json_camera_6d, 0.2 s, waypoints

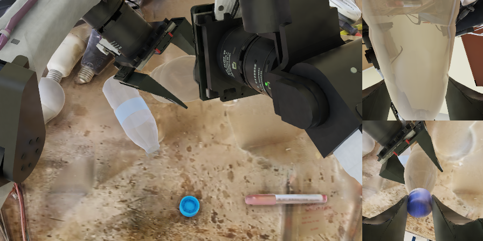R 35 -63 561, -34 -30 89, 93 -22 29, 31. L 15 -53 658, 69 59 43, 60 -79 13, 65. Camera 703, 10 -50 -86
{"right": {"position": [0.035, -0.063, 0.561], "rotation": [-0.106, -0.930, -0.353, 0.934, -0.215, 0.286], "gripper": 0.031}, "left": {"position": [0.015, -0.053, 0.658], "rotation": [-0.414, -0.168, 0.895, 0.598, -0.791, 0.128], "gripper": 0.065}}

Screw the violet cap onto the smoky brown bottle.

{"right": {"position": [0.037, -0.064, 0.563], "rotation": [0.152, -0.950, -0.272, 0.954, 0.070, 0.290], "gripper": 0.024}, "left": {"position": [0.014, -0.053, 0.660], "rotation": [-0.416, -0.173, 0.893, 0.603, -0.788, 0.129], "gripper": 0.025}}
